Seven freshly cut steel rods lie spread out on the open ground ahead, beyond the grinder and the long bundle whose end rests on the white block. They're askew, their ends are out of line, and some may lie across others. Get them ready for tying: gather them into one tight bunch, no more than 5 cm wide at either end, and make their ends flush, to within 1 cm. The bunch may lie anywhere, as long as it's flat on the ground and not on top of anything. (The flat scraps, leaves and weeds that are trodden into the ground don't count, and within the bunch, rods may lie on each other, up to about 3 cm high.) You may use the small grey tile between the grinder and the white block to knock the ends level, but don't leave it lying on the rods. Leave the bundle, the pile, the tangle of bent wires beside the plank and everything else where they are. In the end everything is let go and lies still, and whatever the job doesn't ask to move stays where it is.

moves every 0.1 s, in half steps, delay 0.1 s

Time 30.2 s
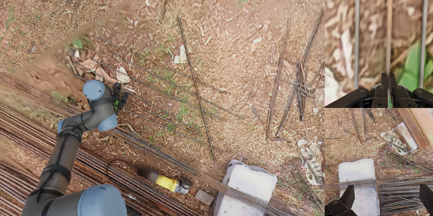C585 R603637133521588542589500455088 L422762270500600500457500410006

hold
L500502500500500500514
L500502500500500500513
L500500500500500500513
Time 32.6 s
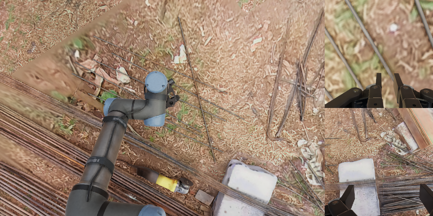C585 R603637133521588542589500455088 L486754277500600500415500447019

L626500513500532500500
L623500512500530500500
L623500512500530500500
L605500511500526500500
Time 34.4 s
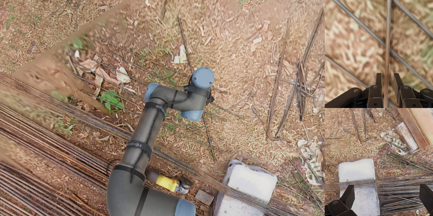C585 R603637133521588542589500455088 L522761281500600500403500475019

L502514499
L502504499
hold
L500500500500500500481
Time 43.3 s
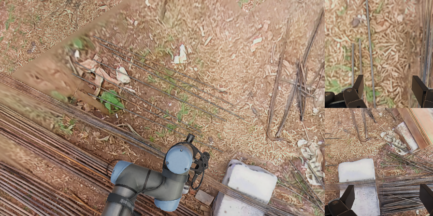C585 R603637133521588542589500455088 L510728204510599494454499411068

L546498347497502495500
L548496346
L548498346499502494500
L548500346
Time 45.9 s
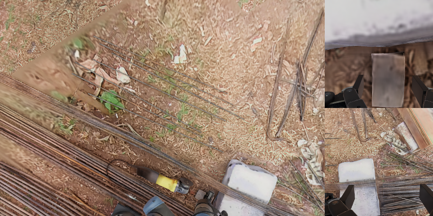C585 R603637133521588542589500455088 L533761144516598492454500411068

L499512498
L500504500
hold
L500500500500498500460
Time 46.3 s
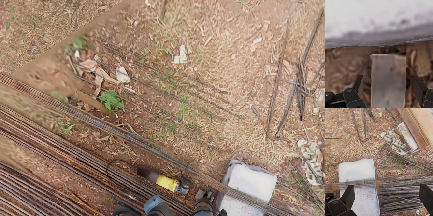C585 R603637133521588542589500455088 L533762144516598492454500411068

L500500500500498500460
L500500500500498500460
L500500500500500500460
L500500500500500500460
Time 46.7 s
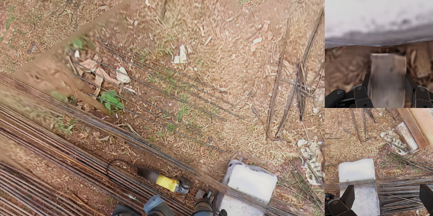C585 R603637133521588542589500455088 L533762144516598492455500411049

L500500500500500500460
L500500500500500500460
hold
L500494500
L498488501
L495462503
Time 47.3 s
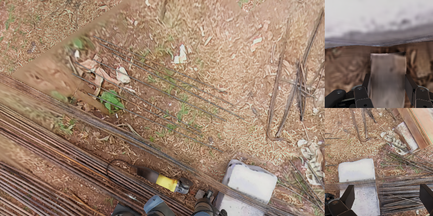C585 R603637133521588542589500455088 L533761144516598492455500411049

L489442505
L479408512
L470394517
L456388532501494502490
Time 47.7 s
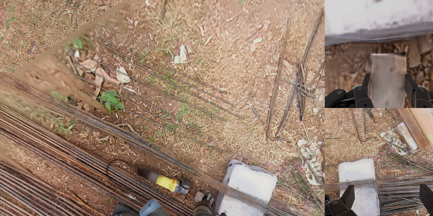C585 R603637133521588542589500455088 L529747145515598492455500411049

L444396545499490503490
L427424570501474506490
L417446586500464509490
L408476604500450513490
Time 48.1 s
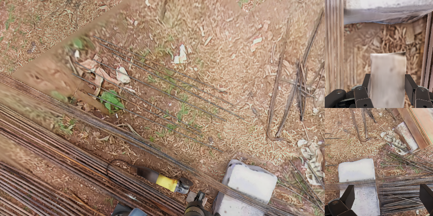C585 R603637133521588542589500455088 L517733156513599494468498405049

L403488613499444516490
L402498618499438516490
L402498618499438516490
L401498617499438516490
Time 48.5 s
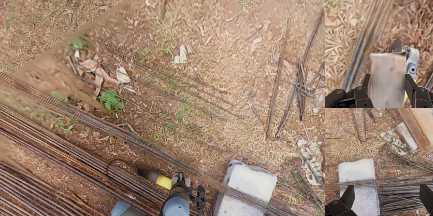C585 R603637133521588542589500455088 L499731177505600496504496400049

L401500617500438518490
L401502617500438518490
L401504617499438516490
L402516609496442515490
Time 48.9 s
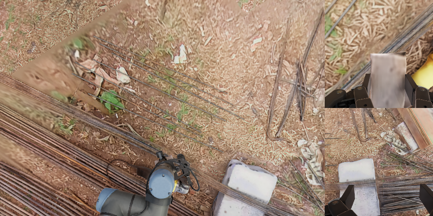C585 R603637133521588542589500455088 L481732198495600495543498410049

L402528605495446513490
L403548598494450512490
L401560594494452510490
L402572587493454508490
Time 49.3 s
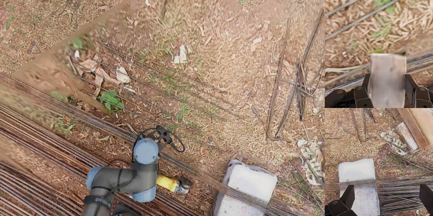C585 R603637133521588542589500455088 L463739216490599489570499428049

L404574586491454509490
L417566573492460506490
L431556564494466505490
L456536539497480504490
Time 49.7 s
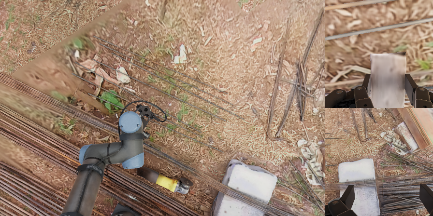C585 R603637133521588542589500455088 L448752230490598481586499449049

L473522526499488503490
L489508510
L495502507
hold
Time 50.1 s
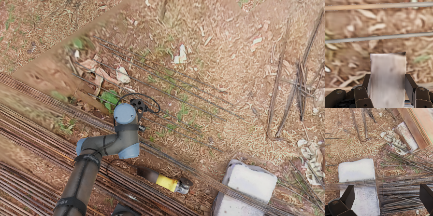C585 R603637133521588542589500455088 L444754233489597480588500453049

hold
L498502501
L499504503
L499510503
L499516503
L499522507
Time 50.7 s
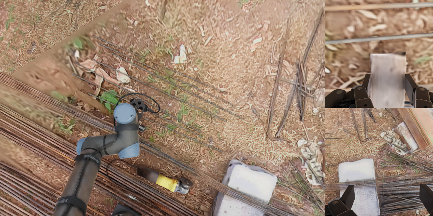C585 R603637133521588542589500455088 L444756233489597480588500453049

L503524510
L510518526
L518512538
L529506555
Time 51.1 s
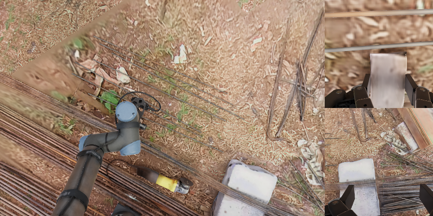C585 R603637133521588542589500455088 L445759237489597480588500453049

L534506561
L538502570
L538502570
L539500572
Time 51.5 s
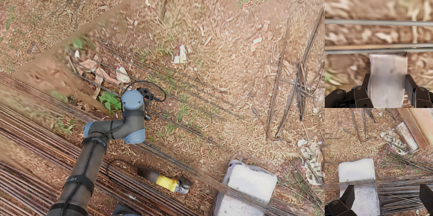C585 R603637133521588542589500455088 L452760249489597480588500453049

L539502572
L539502572
L540502574
L539500572
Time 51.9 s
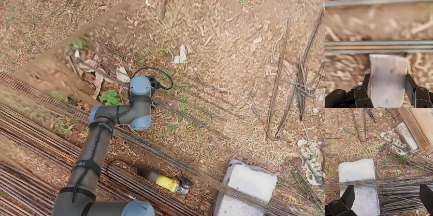C585 R603637133521588542589500455088 L458760262489597480588500453049

L539502572
L535502563
L531502556
L521494534
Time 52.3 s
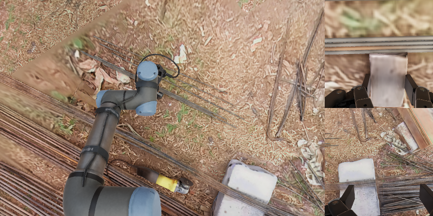C585 R603637133521588542589500455088 L465760274489597480588500453049

L514488524
L511474519504500498490
L516464528509500496490
L533462555519500489490
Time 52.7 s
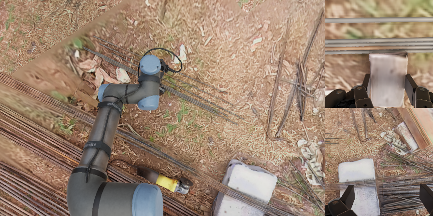C585 R603637133521588542589500455088 L467757278490598482588500453049

L547466584530500483490
L564478615541500478490
L572492627544500477490
L578500635544500477490
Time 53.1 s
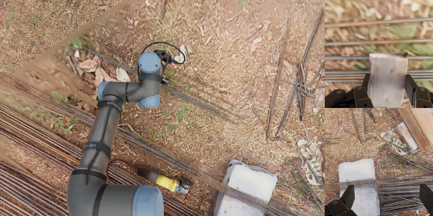C585 R603637133521588542589500455088 L477753296502600505588500453049

L576502630542500477490
L563506607533500482490
L551508587526500485490
L530508554514500493490
